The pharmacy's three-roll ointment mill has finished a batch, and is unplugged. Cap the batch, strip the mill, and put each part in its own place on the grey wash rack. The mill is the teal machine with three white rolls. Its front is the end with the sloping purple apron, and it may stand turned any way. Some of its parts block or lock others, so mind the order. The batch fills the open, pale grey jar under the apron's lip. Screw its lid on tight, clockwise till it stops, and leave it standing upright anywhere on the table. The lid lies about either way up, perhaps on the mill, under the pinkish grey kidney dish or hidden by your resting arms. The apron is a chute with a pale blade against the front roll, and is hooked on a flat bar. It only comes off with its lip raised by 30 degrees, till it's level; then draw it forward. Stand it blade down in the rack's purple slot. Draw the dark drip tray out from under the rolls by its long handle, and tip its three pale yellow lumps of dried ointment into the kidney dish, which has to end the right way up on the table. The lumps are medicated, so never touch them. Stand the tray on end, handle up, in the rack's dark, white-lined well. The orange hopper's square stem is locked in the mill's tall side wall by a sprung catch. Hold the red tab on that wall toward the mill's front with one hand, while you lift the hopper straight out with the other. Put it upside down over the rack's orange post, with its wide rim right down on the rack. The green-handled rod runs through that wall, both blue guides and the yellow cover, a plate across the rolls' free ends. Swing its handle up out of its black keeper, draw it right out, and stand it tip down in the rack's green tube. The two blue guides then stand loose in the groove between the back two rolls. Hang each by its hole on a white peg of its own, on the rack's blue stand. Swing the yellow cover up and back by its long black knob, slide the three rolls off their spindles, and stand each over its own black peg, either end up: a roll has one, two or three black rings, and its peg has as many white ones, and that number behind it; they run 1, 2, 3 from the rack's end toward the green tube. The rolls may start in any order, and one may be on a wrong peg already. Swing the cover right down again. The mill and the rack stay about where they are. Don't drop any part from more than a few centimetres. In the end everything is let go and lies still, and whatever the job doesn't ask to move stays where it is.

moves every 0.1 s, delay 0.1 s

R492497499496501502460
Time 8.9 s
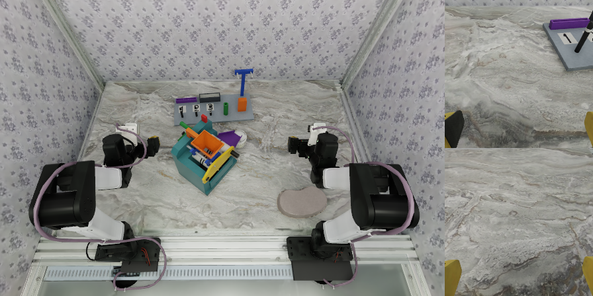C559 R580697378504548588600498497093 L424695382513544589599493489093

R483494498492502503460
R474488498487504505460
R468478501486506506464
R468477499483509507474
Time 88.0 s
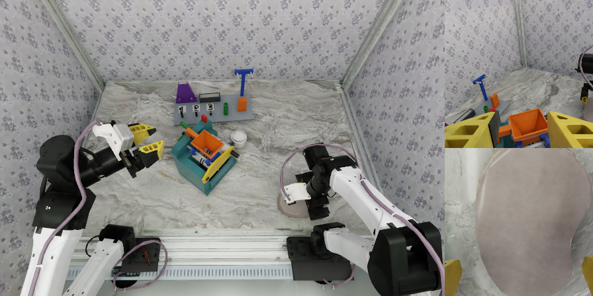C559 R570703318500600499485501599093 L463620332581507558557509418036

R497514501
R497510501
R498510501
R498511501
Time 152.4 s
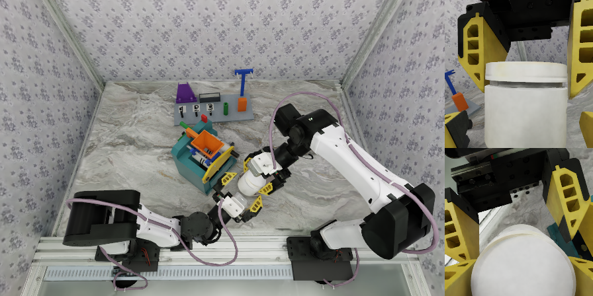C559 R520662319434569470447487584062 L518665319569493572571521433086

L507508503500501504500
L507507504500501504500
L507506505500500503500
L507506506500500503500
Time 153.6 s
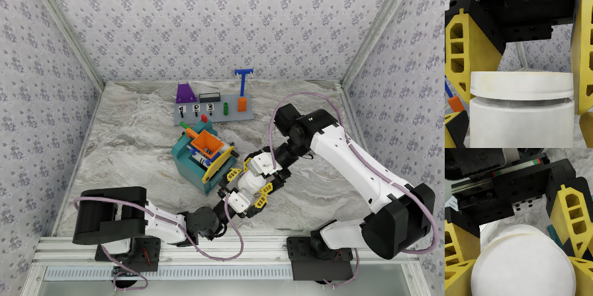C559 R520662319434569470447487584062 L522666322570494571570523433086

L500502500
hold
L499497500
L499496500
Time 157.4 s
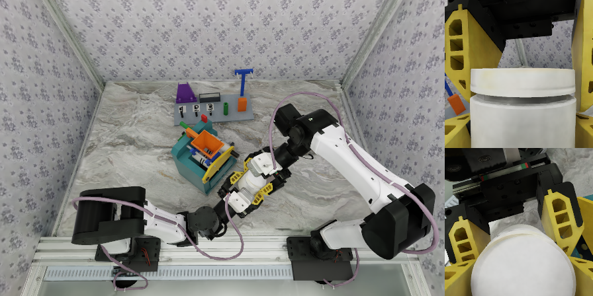C559 R520662319435569470447487584062 L522666322570495571570523433062

R500500501500500501530 L500502500
R500500500499500501525 L500502500
hold
L499497500
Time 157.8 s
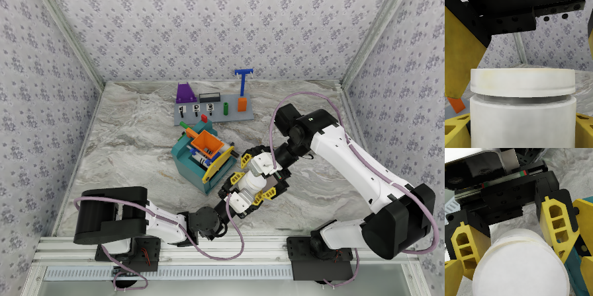C559 R520662319434568470447487584090 L522668322570496571570524433062

R501502501 L499497500
R502501501502501496500 L499497500
R503500502505501492500 L499497499
R505498503507502489500 L499497499
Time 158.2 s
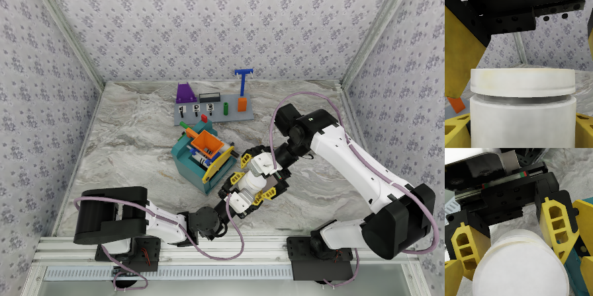C559 R520662319434569470447486584090 L522668322570496571570524433062

R505496504509503486500 L499497500
R506494505509504486500 L500496500
R507495505509505485500 L500496500
R509496505508506484500 L500497500
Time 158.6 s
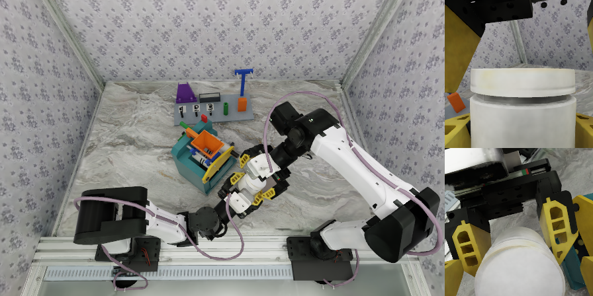C559 R520661319440576475445485582090 L522668322570496571570524433062

R509496505508506484500 L500497500
R510495505508506484500 L500497500
R510495505509506484500 L500497500
R509497505507506487500 L500497500
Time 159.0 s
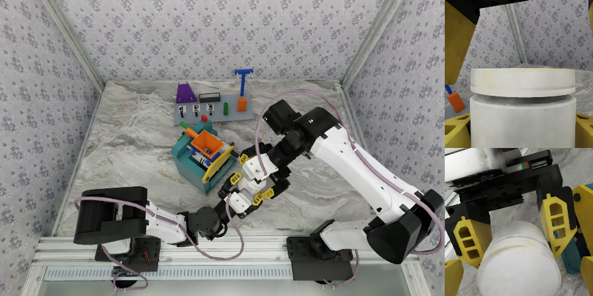C559 R521659319451585482445485582090 L522668322570496571570524433062

R508498505505506490500 L500497500
R508499505509494495500 L500497500
R506498505514482499500 L500497500
R505497504519471502500 L500498500
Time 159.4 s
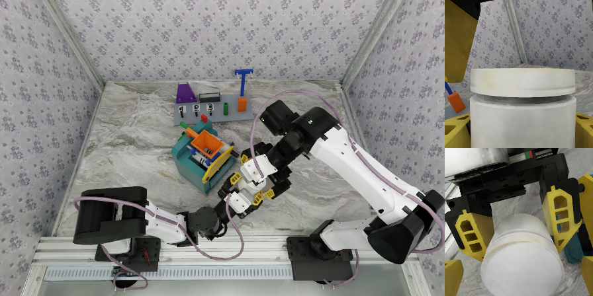C559 R522660319455588484441484579090 L522667322570496571570524433062

R504496504522465503500
R504496504518473501500
R504496504513483500500
R504496504508492499500
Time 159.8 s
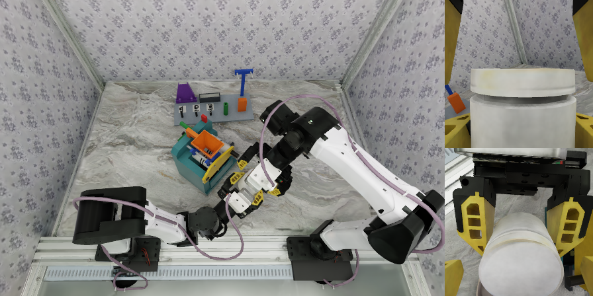C559 R522660319455588485423471557090 L522667322570496571570524433062

R504497504506496498500
R504497504505498498500
R504497504504499498500
R503497503503500498500
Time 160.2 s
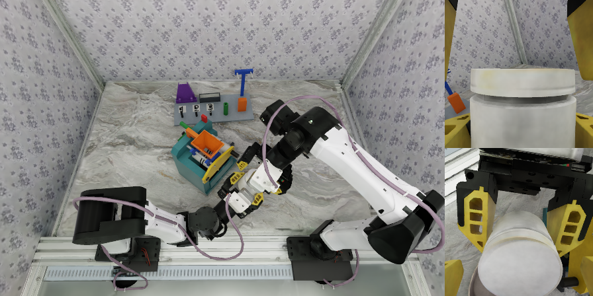C559 R522659320456588485421470554090 L522667322570496571570524433062

R502498502
R502499501
hold
hold
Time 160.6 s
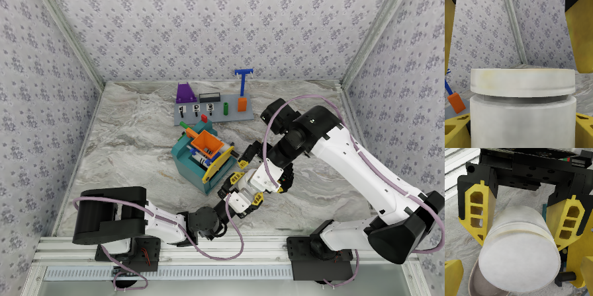C559 R523659320457590487421470553090 L522667322570496571570524433062

hold
hold
R499500499500500500460
R499500499500500500460
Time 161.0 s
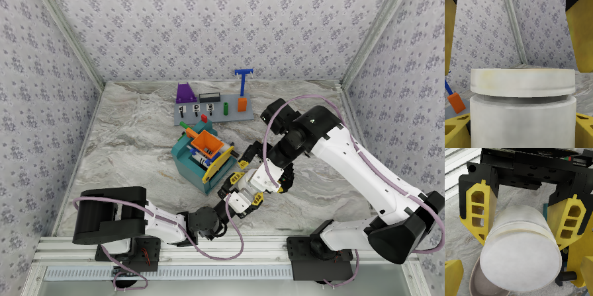C559 R523659320457590487421470553072 L522667322570496571570524433062

R499500500500500500460
R499500500500500501460
R499500500500500501460
R499500500500500501460
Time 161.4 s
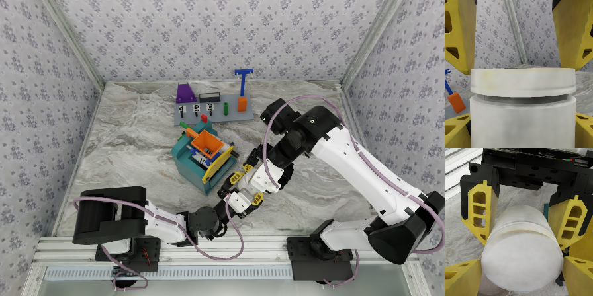C559 R523659320458590487420470553061 L522667322570496571570523433062

R497503500
R496505499
R496505500
R496505500
R496505500
R496505500
R496506500
R497505499
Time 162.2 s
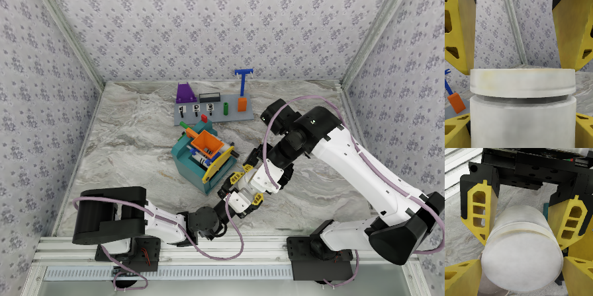C559 R523659320458590488421469552061 L522667322570496571570524433062

R497505499
R497504499
R497503499 L500498500
R498503499 L500497500
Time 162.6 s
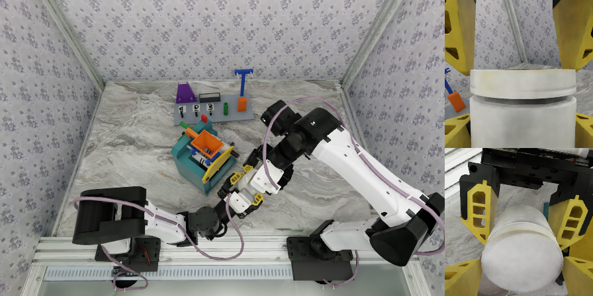C559 R523659320458590489421469553061 L522668322570497571570524433062

R498502499 L501497500
R498502499 L501497500
R498501499 L501496500
R498501499 L501496500
R498501499 L501496499
R498501499 L501496500
R498501499 L501496500
R498501499 L501496499
R498501499 L501496500
R498501499 L501496499
R499501499 L501496499
R499501499490518497490 L501496499
R499501499481536495490 L501496499
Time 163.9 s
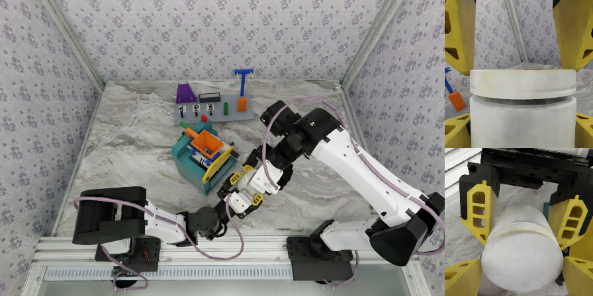C559 R523660320458590489421470554061 L522668322570497572570524433062

R499501499474550493490 L501496500
R499501499470558492490 L501496500
R499501499468562491490 L501497500
R500500499468563491490
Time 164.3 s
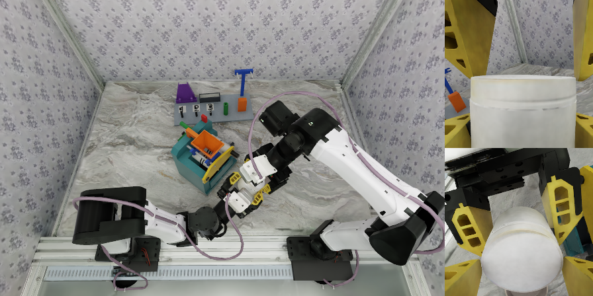C559 R522660320458590488452489587061 L521667322570496572570523433062

R501500499468564491490
R501500499468565491490
R501500499467565491490
R501499499467565491490 L501499499
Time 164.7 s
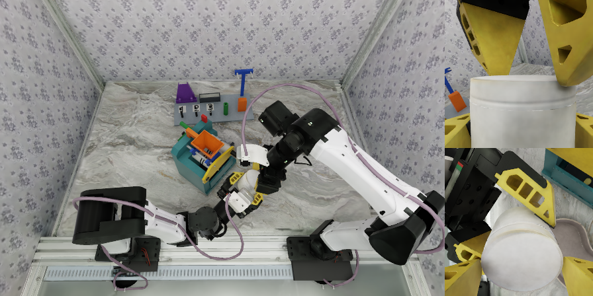C559 R522660320458590488512518598061 L521668322569497572570523433062

R501499499476548493490 L501498499
R501499499484530496490 L501498499
R501499499491515498490 L501498499
R501499499495508499490 L501498500
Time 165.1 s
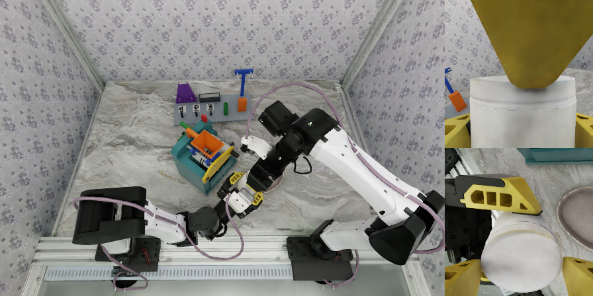C559 R522660320458590488553535577061 L521668322569497572570524433062

R501499499497504500490 L501498500
R501499499498503500490 L501498499
L501498499
L501498499
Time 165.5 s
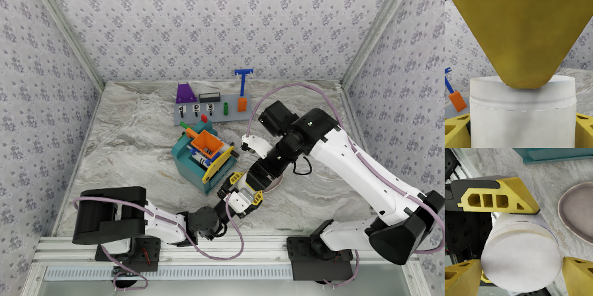C559 R522660320458590488557536574061 L521668322569497572570524433062

hold
hold
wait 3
R501499499490519498490
R501499499480538495490
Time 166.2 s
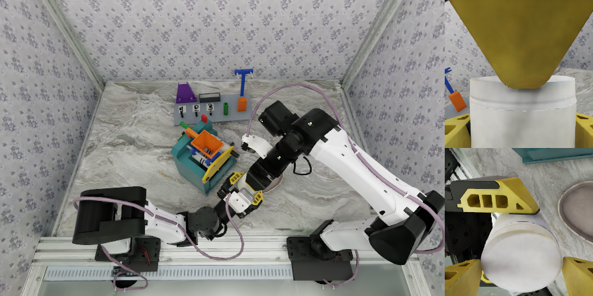C559 R522660320458590488558537572061 L521668322569497572570524433062

R501499499473554493490
R501499499468563491490
R500499500466568491490
R500499500464572490490
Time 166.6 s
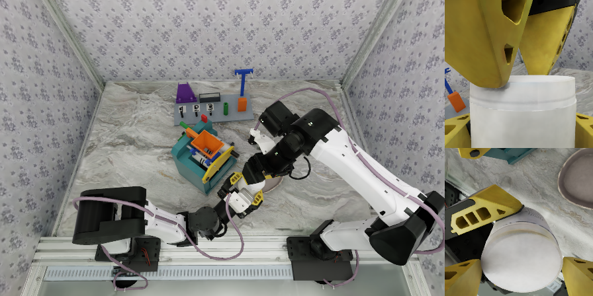C559 R522660319458590487586544524061 L522667322571496571569523432062

R500500502473556492490 L498500502
R501501506483539493490 L497501503501497502500
R502501508491525495490 L496502504501497502500
R503502509495518495490 L496503504501497502500
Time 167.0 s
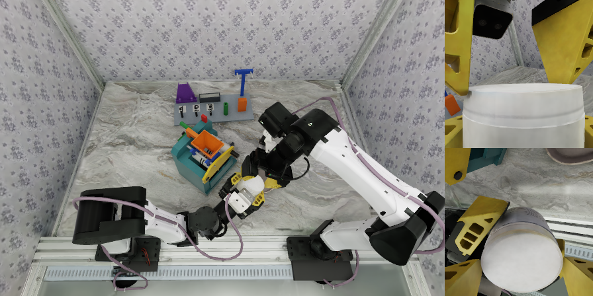C559 R521659317456588484590541483061 L523667321572495570569522431061

R504502510497515496490 L496503503501497502500
R504502510498513496490 L497503503501497502500
R504502510498512496490 L497503502501498502500
R504502509499511496490 L497503503501497502500
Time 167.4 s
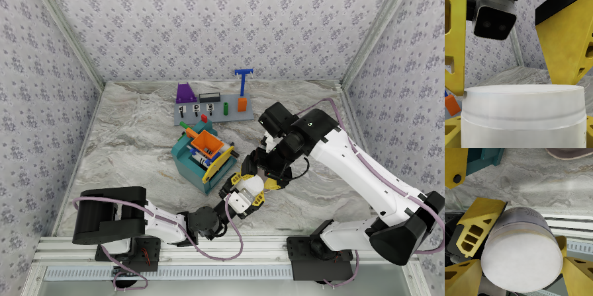C559 R521659317456588484589541479061 L523667321572495570569522431061

R503502509499510496490 L497503502501498502500
R503502509500508496490 L497503502501498502500
R503502508501506497490 L497503502
R503502508502504497490 L498503502
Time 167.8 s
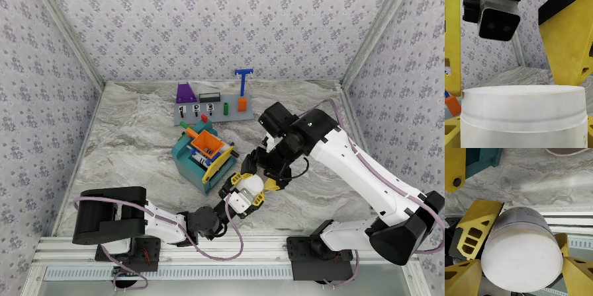C559 R521659317455588484588539472061 L522666322571495570569523432061

R504502507502502497490 L499503501
R504502506503502498490 L499503501
R504501506503501498490 L499503500
R504501505503500498490 L499502500
